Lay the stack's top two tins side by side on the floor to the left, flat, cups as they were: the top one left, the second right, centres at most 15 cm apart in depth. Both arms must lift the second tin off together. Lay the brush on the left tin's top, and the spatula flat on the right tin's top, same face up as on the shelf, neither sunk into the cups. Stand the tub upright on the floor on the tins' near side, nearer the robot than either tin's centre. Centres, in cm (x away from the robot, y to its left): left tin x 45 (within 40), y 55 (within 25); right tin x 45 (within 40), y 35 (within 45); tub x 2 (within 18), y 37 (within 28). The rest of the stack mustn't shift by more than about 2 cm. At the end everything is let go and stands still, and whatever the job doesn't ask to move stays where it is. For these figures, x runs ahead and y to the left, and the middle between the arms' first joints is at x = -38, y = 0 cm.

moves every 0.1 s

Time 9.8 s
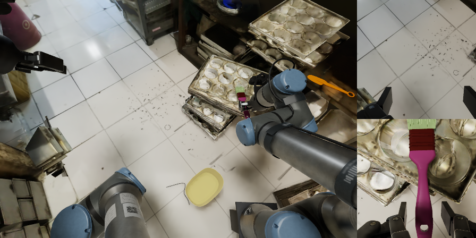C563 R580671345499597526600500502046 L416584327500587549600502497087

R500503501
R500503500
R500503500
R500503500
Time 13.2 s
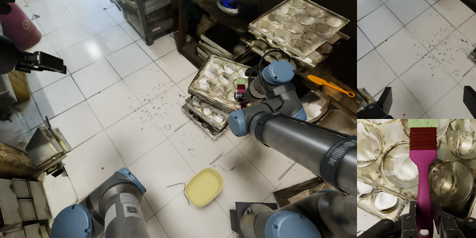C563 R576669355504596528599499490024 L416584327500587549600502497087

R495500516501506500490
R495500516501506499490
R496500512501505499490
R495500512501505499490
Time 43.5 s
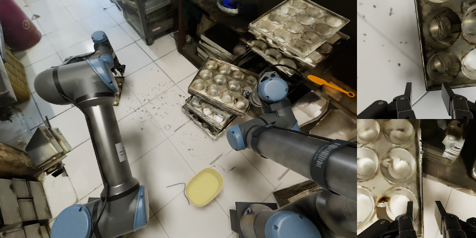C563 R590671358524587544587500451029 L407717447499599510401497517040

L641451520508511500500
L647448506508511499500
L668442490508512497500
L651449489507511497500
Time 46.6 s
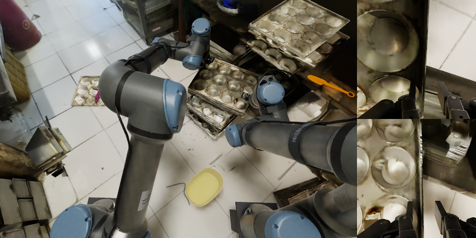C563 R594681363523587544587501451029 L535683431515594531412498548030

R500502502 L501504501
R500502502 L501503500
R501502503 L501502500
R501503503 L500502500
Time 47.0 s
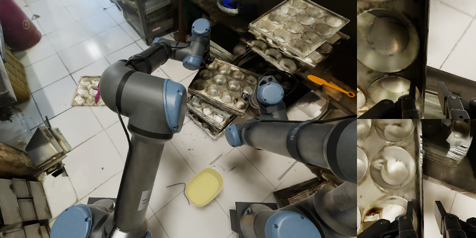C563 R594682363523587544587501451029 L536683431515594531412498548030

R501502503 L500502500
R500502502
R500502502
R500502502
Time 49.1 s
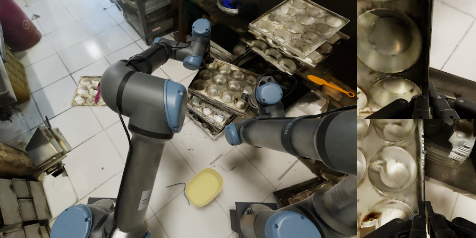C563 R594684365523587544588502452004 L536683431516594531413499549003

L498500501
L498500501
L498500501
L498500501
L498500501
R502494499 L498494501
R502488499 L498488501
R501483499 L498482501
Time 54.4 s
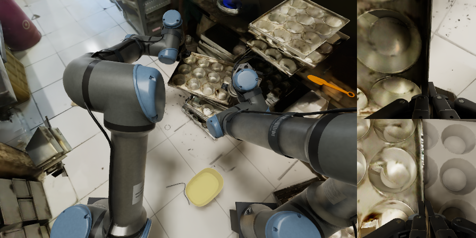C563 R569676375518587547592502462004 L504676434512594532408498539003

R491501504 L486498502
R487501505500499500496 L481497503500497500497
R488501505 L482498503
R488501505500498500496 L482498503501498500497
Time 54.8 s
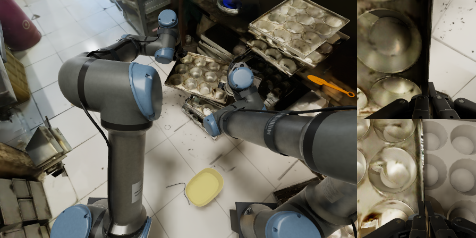C563 R565676377517587547593502463004 L499676435511594532407499537003

R487501505 L481498503
R487501505500498499496 L481498502500498500497
R487501505 L481498502
R493501503 L487498502
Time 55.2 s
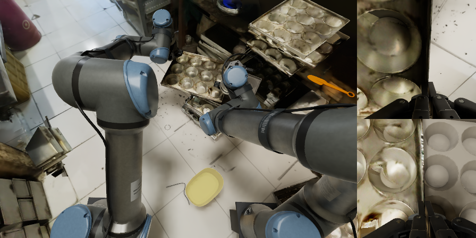C563 R560676379516586548594502465004 L492676435511594532406499535003

R492501503499499500496 L487498502501498500497
R491501503499498500496 L486498502
R487501505 L481498503501497500497
R487501505500498500496 L481497503
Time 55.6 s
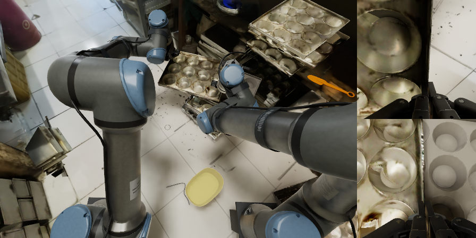C563 R556676381515587548594502467004 L488676436510594533406499533003

R487501505 L481497503
R487501505500498500496 L481498502500498500497
R487501505 L481498502
R487501505500498499496 L481498502500497500497
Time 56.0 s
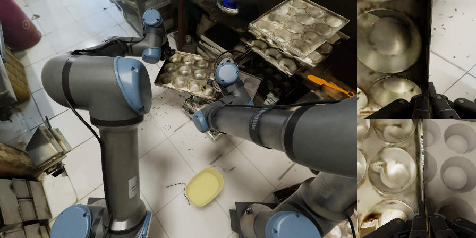C563 R552676383514587548595502469004 L482676436510594533405499532003

R491501503 L487498502
R492501503 L488498502
R491501503499499500496 L486498502
R487501505 L481498503500498500497
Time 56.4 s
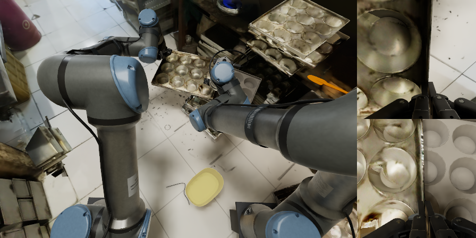C563 R548676384514586548595502470004 L478676437509594533405499530003

R487501505500498500496 L481498503
R487501505 L481498503500497500497
R487501505500498499496 L482497502
R487501505 L481498502
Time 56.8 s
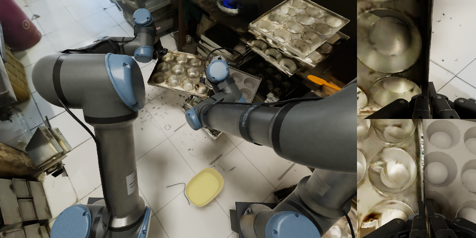C563 R543676386513586549596502472004 L472676438509594532404499528003

R487501505499498500496 L481498502501498500497
R492501503 L487498502
R492501503 L487498502
R491501504500499499496 L486498502500498501497
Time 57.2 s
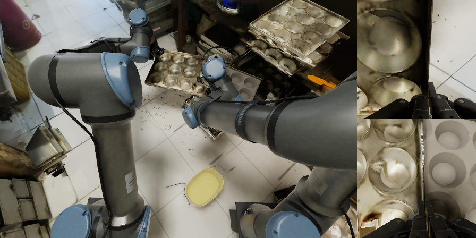C563 R539676388511587549596502474004 L467676438508594533404499527003

R487501505 L481498502
R487501505500498499496 L481498502
R487501505 L481497502500498500497
R487501506500498500496 L481498502
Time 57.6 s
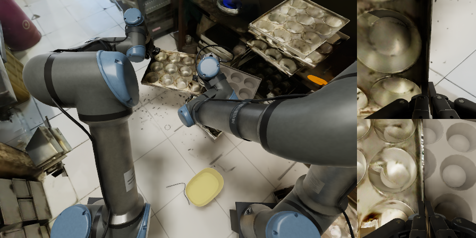C563 R534676390511586549597501476004 L461676439507594533403499525003

R487501505 L481498502500497500497
R487501505499498500496 L481498502
R491501503 L487498501
R491502503 L486498501
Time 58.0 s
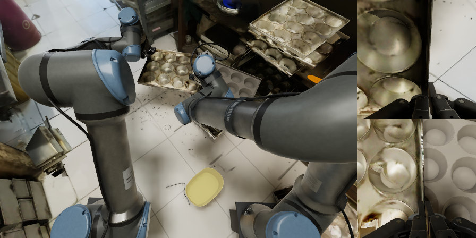C563 R529676392510587549597502478004 L455676439506594533403499523003

R490502503500499500496 L485498501501498500497
R487501506 L481498502
R487501506500498499496 L482498502
R487501506 L481498502500498500497
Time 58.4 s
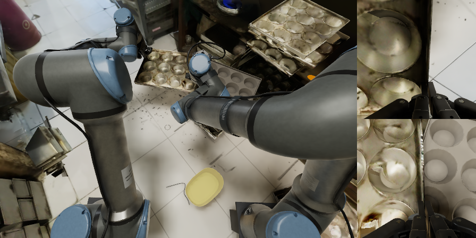C563 R525676394509587549598502479004 L450676440506594534402499521003

R487501505500498499496 L482498502
R487501505 L482498502500497500497
R487501505500498500496 L482497503
R491501504 L487498502
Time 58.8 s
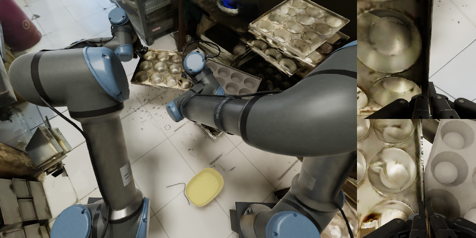C563 R521676396508586550598501481004 L445676440505594533402499519003

R491501504 L487498502
R490501504500499500496 L485498502500498500497
R486501505 L481498502
R487501505499498500496 L482498502
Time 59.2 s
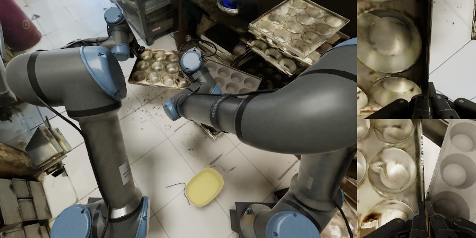C563 R516676398507586550598502483004 L439676441505594533402499517003

R486502505 L481499502500498500497
R487502506499498499496 L482499502
R486502506500498499496 L481499503500497500497
R487501506 L482500502
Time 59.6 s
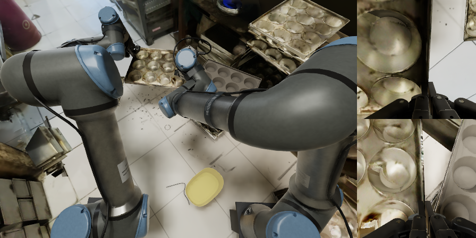C563 R511676400506587550599501485004 L433675441504594534401499515003

R491501503 L487500502
R492503503500499500496 L487502501
R491504504 L486504501500498500497
R487506506500498500496 L482505502
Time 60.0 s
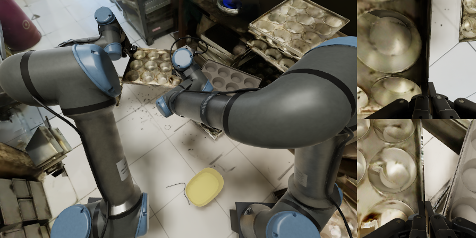C563 R507676401505586550599502487004 L429676442504594534401499514003

R487506505 L482505502500497500497
R487506505500498500496 L482505501
R487505505 L482504502500498500497
R486506506500498500496 L482505502
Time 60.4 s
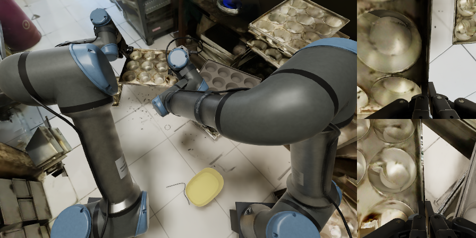C563 R502678404504586550599502489004 L423678442503594533401499512003

R486506505 L482505502501498501497
R488509505499498499496 L484508502
R490511504 L486511501500498500497
R492514504 L487514500
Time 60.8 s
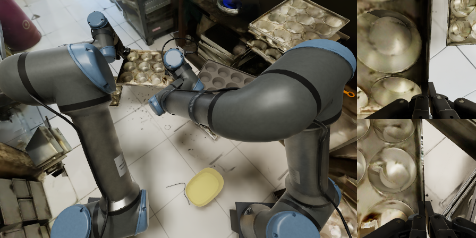C563 R498680405504587550600501490004 L419680442502594534401499510003

R492514503500499500496 L487513501500498500497
R492514503 L487513501
R491514503500498500496 L487514501
R491514504 L486514500500498500497
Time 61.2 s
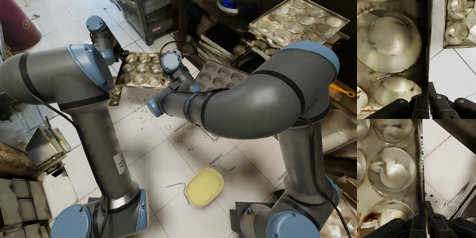C563 R495686407503587550600501492004 L414685443502594534400499508003

R492514504 L487513500
R494515503 L490514500
R496517501500499500496 L493516500
R498518501 L494518500
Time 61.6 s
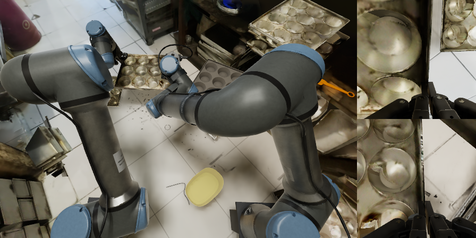C563 R492691408502586550600502493004 L412690443502594534400499507003

R498517501 L494517500499499500497
R498518501 L494517499
R498517501 L494517500
R497517501 L494517500
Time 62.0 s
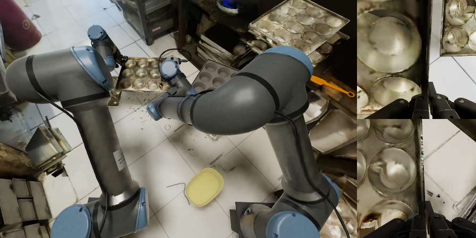C563 R491697408502586550600502494004 L410696443502594534400499507003

R498517501499499499496 L494517500500499500497
R499512501 L495511500
R499513500 L496512500
R500514500 L496513500
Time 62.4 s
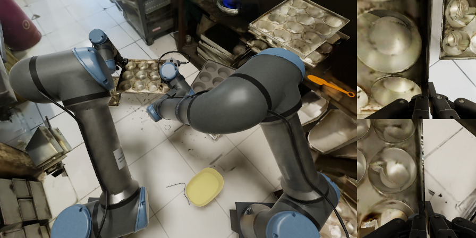C563 R490701409502587550600501495004 L409701443501594534400499506003

R499518501 L496517499
R499518501 L495517500500499501497
R499518501 L495517499
R499518500 L495518500
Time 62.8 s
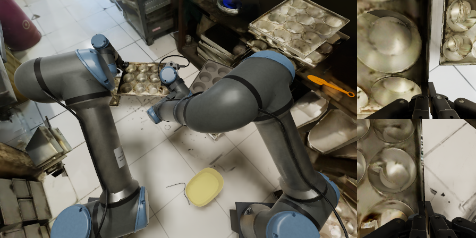C563 R490707409502587550600501495004 L408707443501594534400499506003

R499518500500499500496 L496516500
R499518500 L495517500500499500497
R499512501 L496510500
R499512501 L496512500
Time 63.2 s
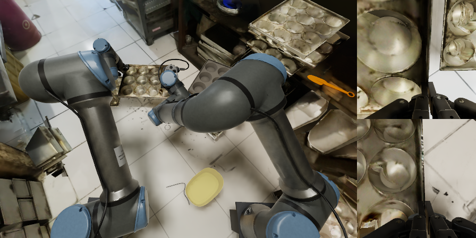C563 R489712409501587550600501496004 L408712443500594534400499505003

R499514501 L496512501
R499518500 L496517500
R499517500 L495516500
R499517500 L495517500
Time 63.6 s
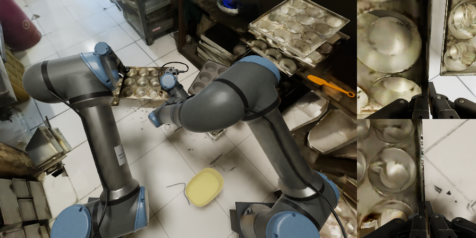C563 R489717410501587550600501496004 L407716442500594534400499505003

R499518501 L495517500500499500497
R499518501 L495516501
R499518501500499500496 L495516501
R499512500 L496511501
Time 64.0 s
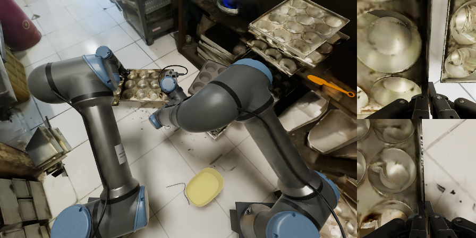C563 R488723410501587550600502496004 L406723442500594533400499504003

R499513500 L496511500
R500514500 L497512500
R500518500 L497516500
R500517500 L497516500500499500497
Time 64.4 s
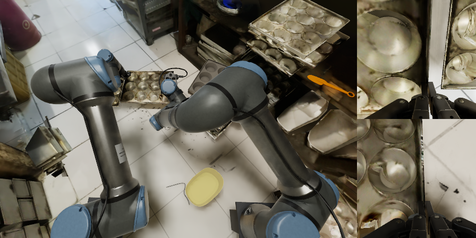C563 R488728410500587550600502497004 L406728442500594534400499504003

R499517500 L496516501
R499516500 L496515500
R500514500 L497513501
R500513500 L497511500
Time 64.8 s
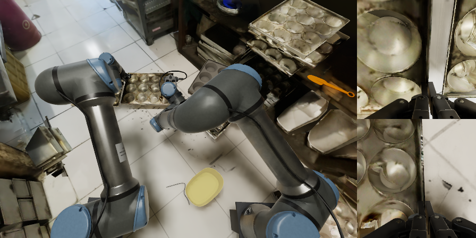C563 R487733410500587550600502497004 L405733442500594533400499504003

R500512500 L497511501
R500511500 L497509500
R500510500 L498508500
R501509499 L498507500
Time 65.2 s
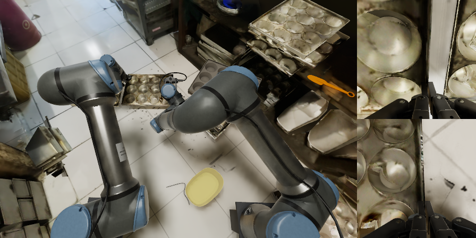C563 R487736411500587550600502497004 L405736442500594533400499504003

R501509499 L498508500
R501507499 L498507501
R501508500 L498506501
R501507500 L498505501
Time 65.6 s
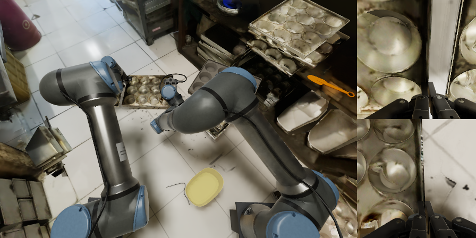C563 R487738411500587550600502497004 L405738442500594533400499504003

R501507500 L498504501
R501505499 L498504500
R501505499 L498504500
R501505499 L498504500
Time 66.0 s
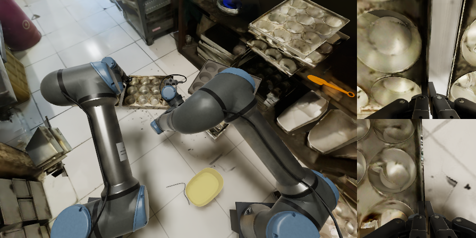C563 R487740411500587550600502497004 L405740442500594533400499504003

R501505499 L498504500
R501504500 L498503501
R501504500 L498502501
R501504500 L498502501
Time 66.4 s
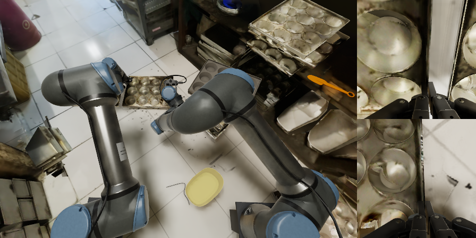C563 R487741411500587550600502497004 L405741442500594533400499504003

R501505500 L498503500
R501505500 L498503500
R501505500 L498503500
R501504499 L499503500
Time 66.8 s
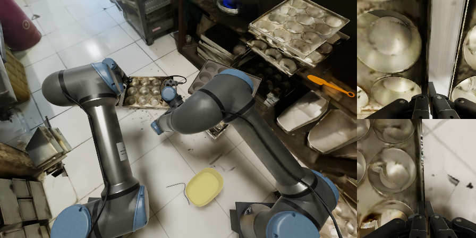C563 R487742411500587550600502497004 L405742442500594533400499504003

R501504499 L499503501
R501504499 L499503501
R501504499 L499502500
R502503499
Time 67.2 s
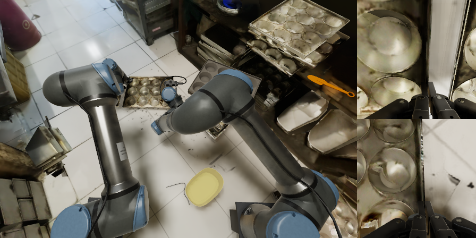C563 R487743411500587550600502497004 L405743442500594534400499504003

R502502500
R502502499
R502502499
R501502499
R501502499
R501502499
R502502499
R502502499
R501502499
R501502499
R501502499
R502502499500500499514 L499500500500499500514
R502502499500500499514 L499500500500499500514
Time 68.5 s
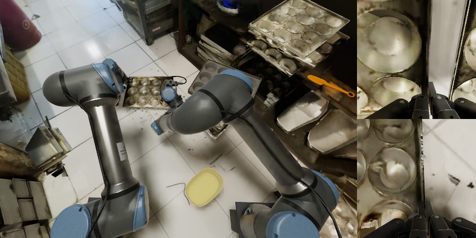C563 R487743411500587550600501497008 L405743442500594534400499503009

R502502499500500499514 L499500500500499500514
R500502499
hold
hold
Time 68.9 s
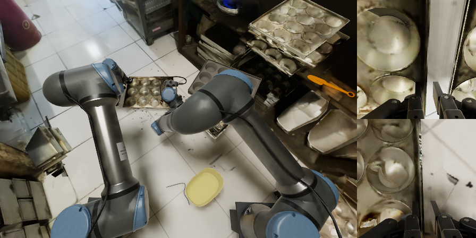C563 R487743410501587550600501497017 L404742442500594534400499503017

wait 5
R500494500 L500494500
R500487500 L500488500
R500482500 L500483500
R499482501 L500484500
R499483501500500501536 L500484500501500500523
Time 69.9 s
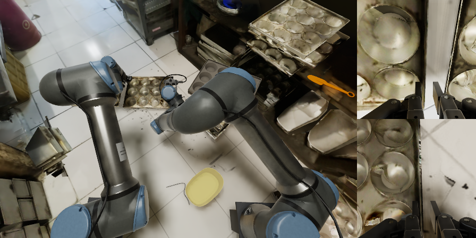C563 R487739410501587550600501497018 L404738442500594534400499503017

R499482501500500501536 L500484500501500500523
R500481501500500501536 L500482500500500500522
R501487501500500500523 L499488501500500500509
R500493501500500500511 L499494500
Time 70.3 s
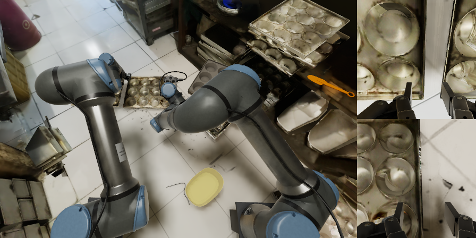C563 R487734410501587550600501497054 L404733443500594534400499503040

R500497501
R500497501
R500497501
R500497501
R500498501
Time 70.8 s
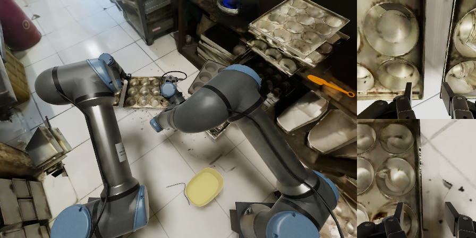C563 R487733410500587550600501497054 L404733442500594534400499503040

hold
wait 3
R501492501500501500500
R503472505499504500500
R509444508498509500500
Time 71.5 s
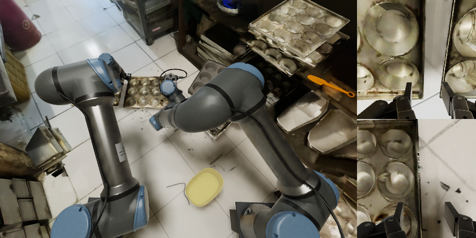C563 R488727411502587549600501494054 L404733442500594534400499503040

R515418509497513500500
R523400506498515501500
R530393501498516501500
R535394495498516500500
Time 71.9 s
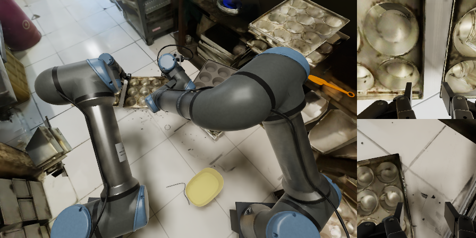C563 R497692413510589545597502475054 L404733442500594534400499503040

R535405490498515500500
R531424487498512500500
R521451490499508500500
R510478495500503500500
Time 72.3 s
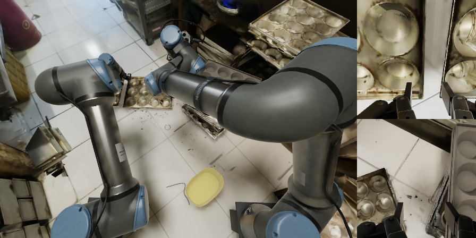C563 R506667409516590542593501462054 L404733442500594534400499503040

R503495499
hold
hold
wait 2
R509496500499503500500
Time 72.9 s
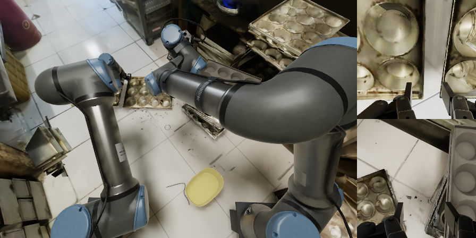C563 R507666409516589542593501462054 L404733442500594534400499503040

R534483498498510501500
R570464492498520502500
R604447481498529503500
R630437466497537502500
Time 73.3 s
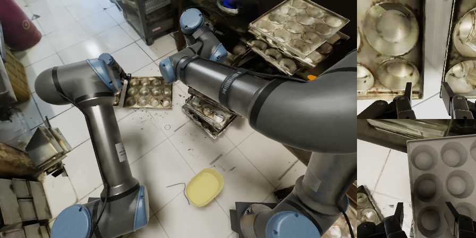C563 R534652405524591534579502439054 L404733442500594534400499503040

R589457474498526501500
R595455461498529501500
R610451442499534502500
R597456448499530502500
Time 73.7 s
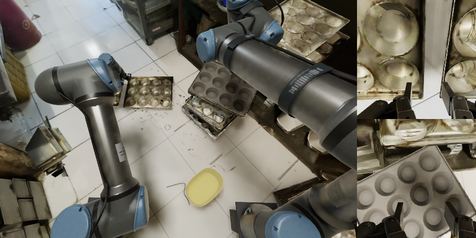C563 R573634388533592520548502412054 L404733442500594534400499503040

R589460438499529501500
R591461423499533500500
R580465432500529500500
R564472434500525499500
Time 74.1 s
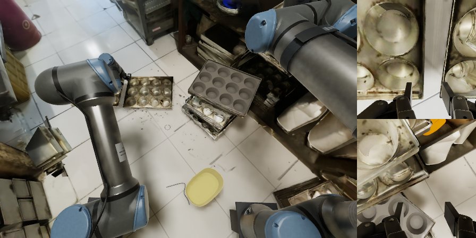C563 R602621364538592507515501401054 L404733442500594534400499503040

R557475431499524499500
R565472418499528499500
R537484448500518499500
R515494477500508499500
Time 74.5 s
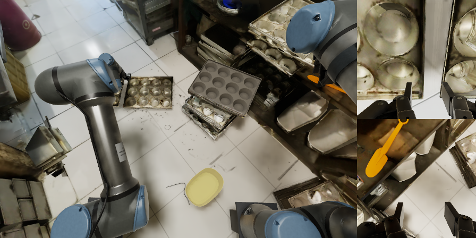C563 R620613341539592496487501401054 L404733442500594534400499503040

R503499494
hold
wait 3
R509503507500504501500
R533512521500514502500
